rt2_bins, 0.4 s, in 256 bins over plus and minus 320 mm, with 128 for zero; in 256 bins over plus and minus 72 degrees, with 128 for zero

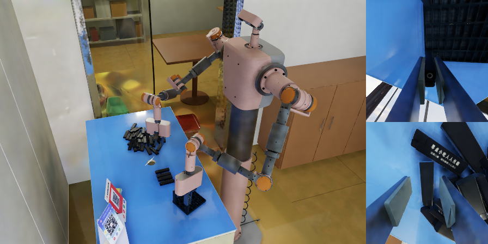R 492 -103 43, 0 0 -100, 77 -64 0, 33. L 495 385 69, 10 14 -98, -91 -38 -15, 10. Camera 825 1243 1141, -28 -78 -56, -94 34 0

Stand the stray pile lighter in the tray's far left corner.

0 128 128 128 128 128 128 151 129 129 128 123 132 128 255
